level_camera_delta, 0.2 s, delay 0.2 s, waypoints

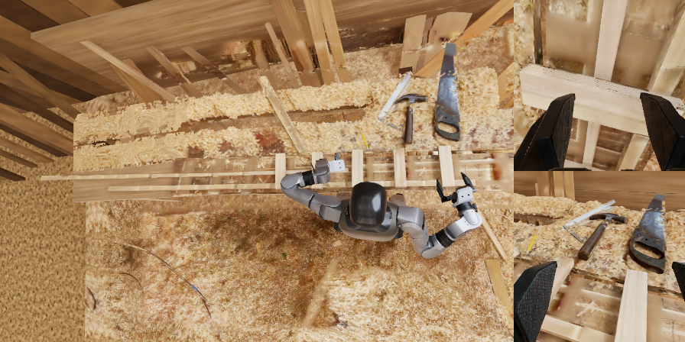R 297 1480 125, -28 27 92, 96 6 27, 82. L -177 1613 188, -5 100 3, 14 4 -99, 48. Camera 1690, -29 95 12, 95 30 0

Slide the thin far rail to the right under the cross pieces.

L500508505496505510499
